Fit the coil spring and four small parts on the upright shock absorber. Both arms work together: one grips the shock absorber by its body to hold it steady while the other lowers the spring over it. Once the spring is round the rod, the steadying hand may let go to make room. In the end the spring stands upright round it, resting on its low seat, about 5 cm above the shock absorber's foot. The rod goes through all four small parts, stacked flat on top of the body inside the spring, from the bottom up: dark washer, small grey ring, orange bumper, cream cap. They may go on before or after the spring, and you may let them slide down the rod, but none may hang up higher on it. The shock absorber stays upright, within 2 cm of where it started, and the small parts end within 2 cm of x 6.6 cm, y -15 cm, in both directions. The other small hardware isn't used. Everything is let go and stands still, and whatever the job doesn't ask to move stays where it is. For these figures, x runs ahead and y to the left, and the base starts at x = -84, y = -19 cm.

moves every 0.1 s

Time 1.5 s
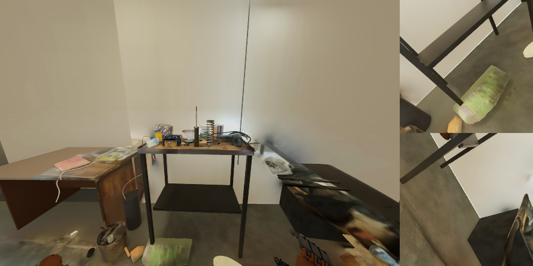C511 R611685358484579560401490487114e607645244 L400695342471526592596505529121e387643250 E500515

B500500498 E500622
R499498500 E500622
R500498500 E500579
E500522
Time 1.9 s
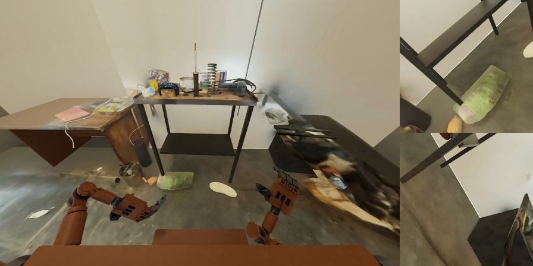C536 R612682357484579560401490487114e608642242 L401692340471526592596505529121e388640249 E500536

hold
hold
R499492500e500493500 L500493500e500493500
R500486500e500486500 L500486500e500486500
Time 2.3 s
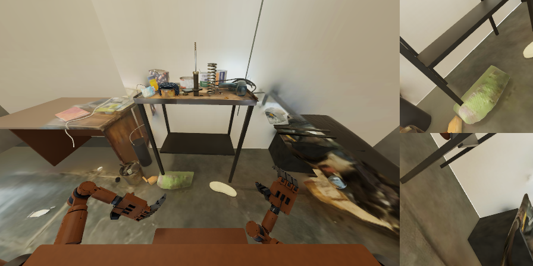C536 R612681357484579560401489487114e608641242 L401691340471526592596505529121e388639249 E500536

R500482500e500482500 L500482500e500482500
R500482500e500482500 L500482500e500482500
R500482500e500482500 L500482500e500482500
R500482500e500482500 L500482500e500482500
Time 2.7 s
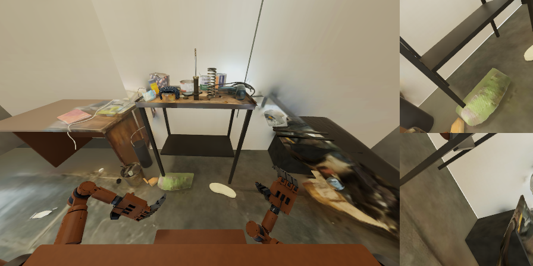C536 R612680355484579560401489487114e608641240 L401691338471526592596505529121e388639247 E500536

R500482500e500482500 L500482500e500482500
R500482500e500482500 L500482500e500482500
R500482500e500482500 L500482500e500482500
R500482500e500483500 L500482500e500483500
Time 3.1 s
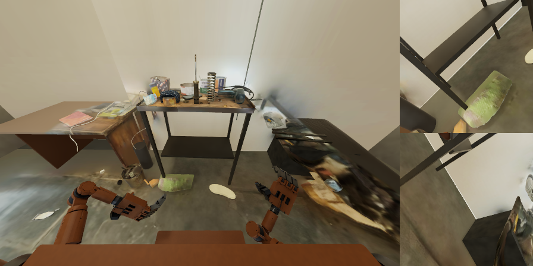C537 R609688354484579560401490488114e604648239 L397698340472526592596505528121e384646248 E500536

R500482500e500483500 L500482500e500483500
R500483500e500482500 L500483500e500482500
R500482500e500482500 L500482500e500482500
R500482500e500482500 L500482500e500482500
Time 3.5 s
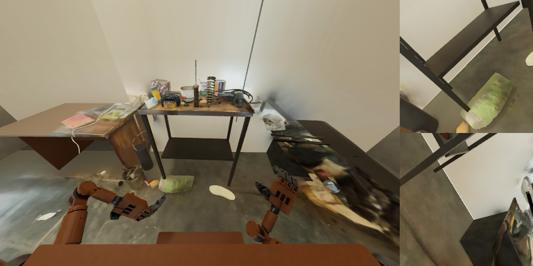C536 R612682354484578560401490488114e607643239 L400693339472526592596505528121e387641248 E500536

R501483500e500482500 L500482500e500482500
R500482500e500482500 L500483500e500482500
R500482500e500482500 L500483500e500482500
R500482500e500482500 L500482500e500482500
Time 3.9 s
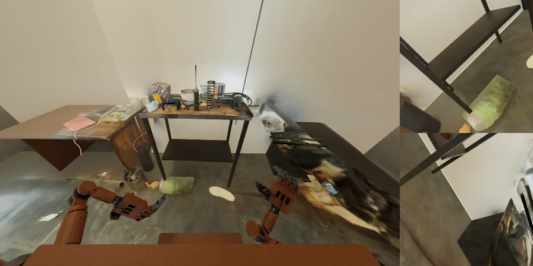C536 R613680357484578560401490487114e609641242 L402691341471526592596505529121e389639249 E500536

R500482500e500482500 L500482500e500482500
R500482500e500482500 L500482500e500482500
R500482500e500483500 L500482500e500483500
R500482500e500483500 L500482500e500483500
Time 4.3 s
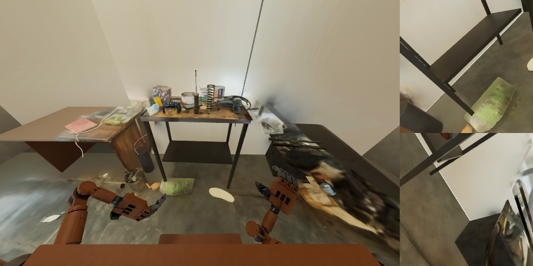C536 R615678356484578560401489487114e611639241 L404689340471526592596505529121e391637248 E500536

R500483500e500482500 L500482500e500482500
R500483500e500482501 L500482500e500482500
R500482500e500482500 L500482500e500482500
R500482500e500482500 L500483500e500482500
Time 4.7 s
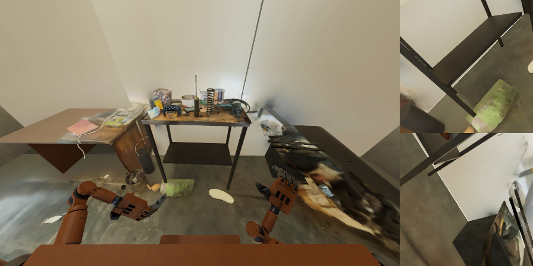C536 R611685358484578560401490487114e607646244 L400696343472526592596505528121e386644252 E500536

R500482500e500482500 L500482500e500482500
R500482500e500482500 L500482500e500482500
R500482500e500482500 L500482500e500482500
R500482500e500482500 L500482500e500482500
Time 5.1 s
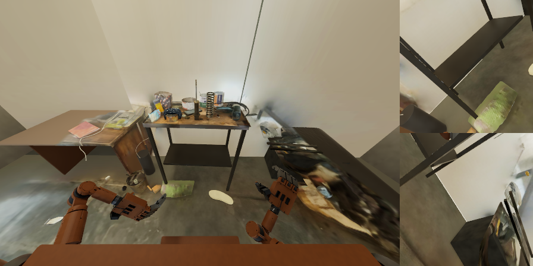C536 R611683356484578560401490487114e608644241 L400694340471526592596505529121e388642248 E500536

R500483500e500483500 L500482500e500483500
R500483500e500483500 L500483500e500483500
R500482500e500482500 L500482500e500482500
R500482500e500482500 L500482500e500482500
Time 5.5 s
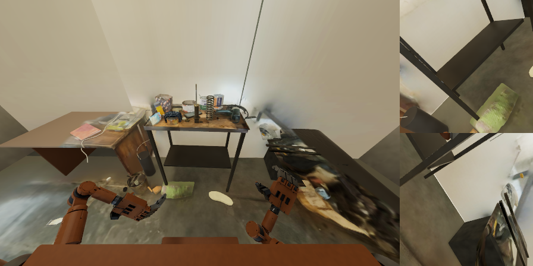C536 R609681358484578560401490487114e605642243 L398692342471526592596505528121e385640251 E500536

R500482500e500482500 L500482500e500482500
R500482500e500482500 L500482500e500482500
R500482500e500482500 L500482500e500482500
R500482500e500482500 L500482500e500482500
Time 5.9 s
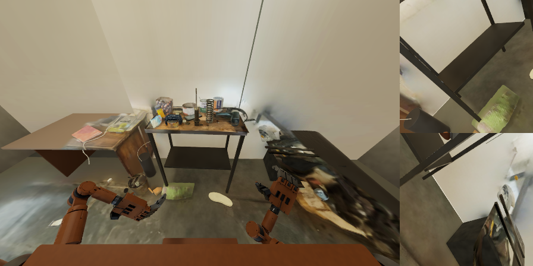C535 R611679357484578560401490487114e607640242 L400690342472526592596505528121e387638251 E500536

R500482500e500482500 L500482500e500482500
R500482500e500482500 L500482500e500482500
R500484500e500484500 L500484500e500484500
R500492500e500491500 L500491500e500491500
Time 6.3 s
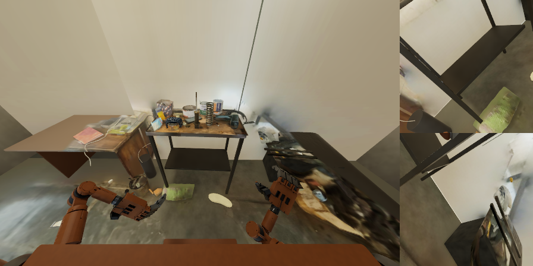C536 R607681353484578560401490487114e603642238 L396692338471526592596505528121e383640246 E500536

R500497500e500498500 L500498500e500498500
Re500500500 Le500500500
Re500500500 Le500500500
Re500500500 Le500500500
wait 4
R499487501498497499500 L507486502501501500490
R500474501496494497500 L513474504502502500490
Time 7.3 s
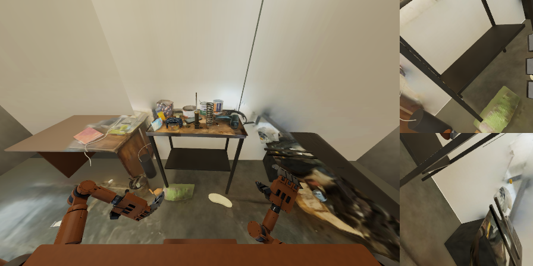C536 R607677353484580558402490485114e608641235 L397689338472526592596505528111e383640247 E500536

R502459501494490496500 L519460507503503500496
R502450502492488495500 L523452507503504500494
R502445502492487494494 L525447509505505499500
R501446501491486494494 L526448507504504499495
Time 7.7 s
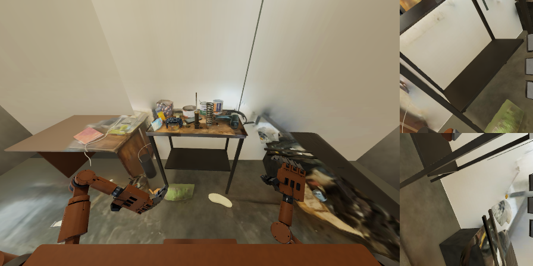C536 R607659355482586547404495472107e626636225 L405672341476522595597504524106e386639252 E500536

R501447502491486495500 L525448508504504500491
R501446502492487495500 L526448508504505500500e500491526
R501446502492487495495 L525448508504505500496e496489528
R500446502492487495495 L525448508505505500495
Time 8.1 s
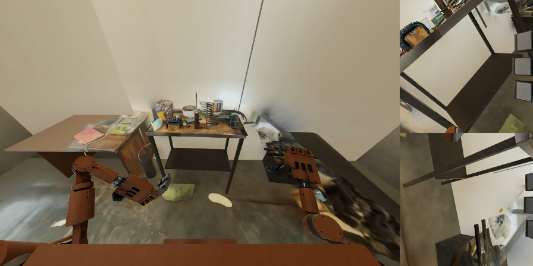C536 R608634356483594530412499453103e647623220 L417648344482516597598502518091e388635265 E500536

R499447502491487495500 L525447509505504500496
R498446502491486495500 L526447508504504500495e501481535
R499445503492486496496 L525447508504504500496e496478536
R499444503492487496495 L524448508505505500494
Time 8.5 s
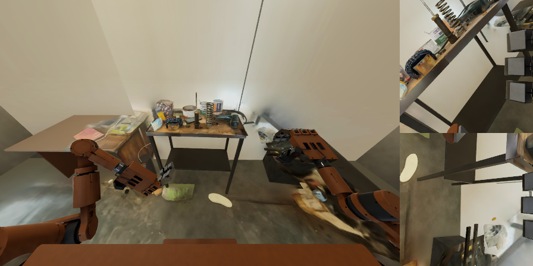C536 R609614357488598517420501440098e660610224 L426629347487512598599502513076e390629278 E500536

R496443501491486498500 L525447509505505499500
R498441502491486496500 L526447508504505499495e504469537
R502441502492487495500 L525447508504504500492e499466536
R500442502491487496500 L524447508504504500500
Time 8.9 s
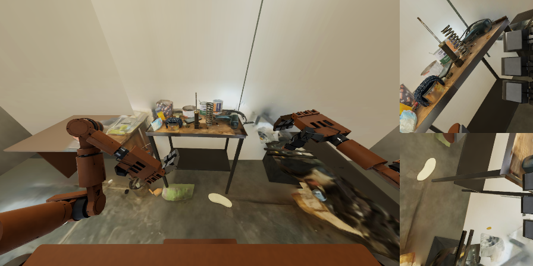C536 R609591358495600500434497425098e673589236 L437605351493506600600501507071e393615294 E500536

R498449501493489498494 L525447508504505500496
R494456500494490500494e495503537 L526447507505505500495e503459529
R494477499497494501500 L520458506504503500500e493466522
R497494499 L514469505503502500500
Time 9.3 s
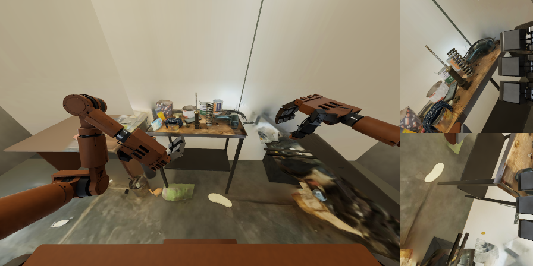C536 R608577359496600494443493418092e672589247 L447586354499500600600500501065e395601305 E500536

L507484502
L502495501e496495503
Le494498501
hold
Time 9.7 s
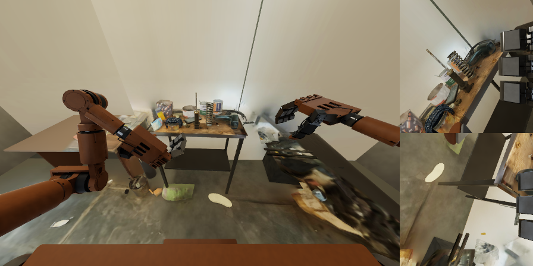C536 R608577359496600494443493418092e673589247 L448584354500500600600500500066e395598306 E500536

hold
hold
R502501500500501500500e500500499
R506502500500503501500e501499494
R513503499499505502500e502497488
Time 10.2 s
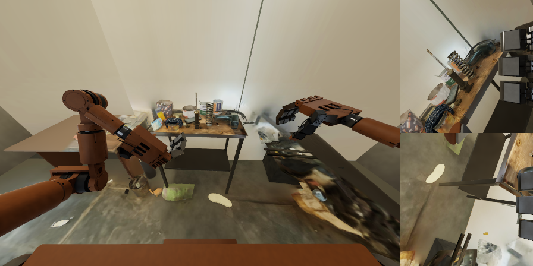C536 R609578358495600493441491419092e673588246 L448584354500500600600500500066e395598306 E500536

R521503498499506502500e503495483
R527504497499508502500e504493478
R531505496499510503500e505490474
R534503496500510502500e505485472
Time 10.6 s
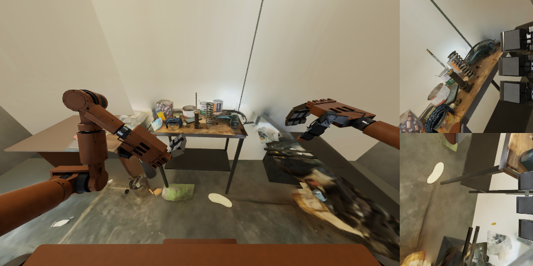C536 R619580357490599492433487427092e674586237 L448584354500500600600500500066e395598306 E500536

R534501495500510500500e505480472
R533498495500509499500e505474473
R530495496501508498500e505469475
R525491497502507497500e503467479
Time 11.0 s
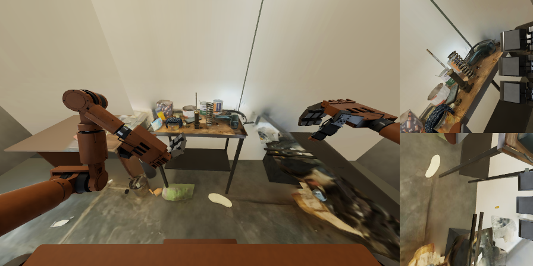C536 R634578355488599495423488437092e677573226 L448584354500500600600500500066e395598306 E500536

R517489500502505496500e502462484
R509492503501502496500e502458491
R499493506500499495500e501459499
R489491509501496495500e500460506
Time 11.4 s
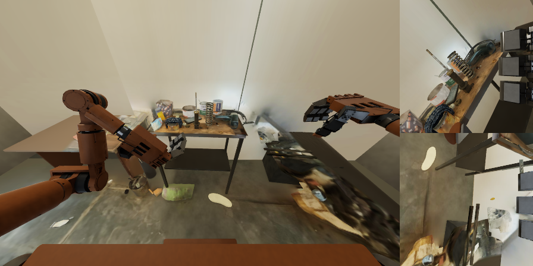C536 R636573357493600498422493438092e677557223 L448584354500500600600500500066e395598306 E500536

R479493511501494496500e499461512
R472497512500493496500e497465518
R466500512499491497500e497469522
R462504511498490498500e496474524
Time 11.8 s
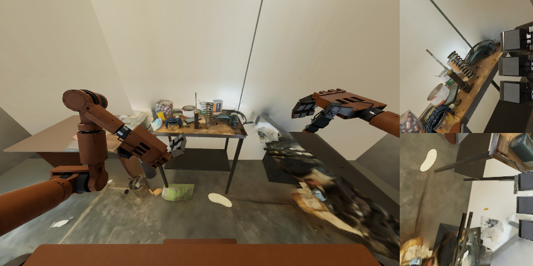C536 R623571362497600497429496430092e676544230 L448584354500500600600500500066e395598306 E500536

R460506509498490499500e495479526
R461508508498490500500e495484525
R464509506498491500500e496489523
R470508503498493500500e496492519
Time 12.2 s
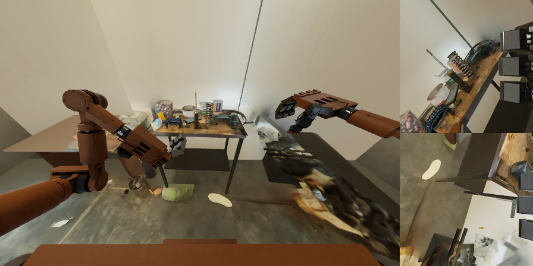C536 R607574365497600494439494421092e675537240 L448584354500500600600500500066e395598306 E500536

R478506502499495501500e497495514
R487504501499497500500e498497508
R496502501e499499503
hold
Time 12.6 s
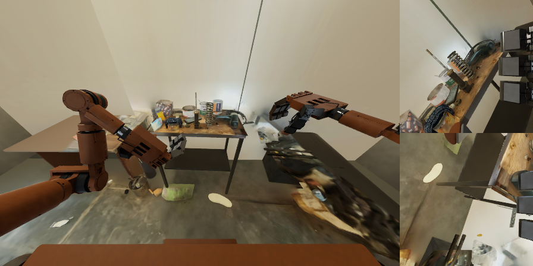C536 R602575365497600493442493419092e674536243 L448584354500500600600500500066e395598306 E500536

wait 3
B505501500
B509502500
B514503500
B518504500
